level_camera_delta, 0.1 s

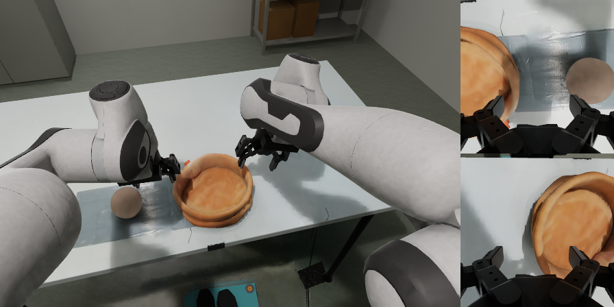R 74 647 540, -25 96 -11, -96 -26 -12, 85. L -198 631 474, 3 99 14, -99 5 -14, 85. Camera 756, 0 74 67, 100 0 0

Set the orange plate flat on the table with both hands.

R500500500 L510501507497499503501
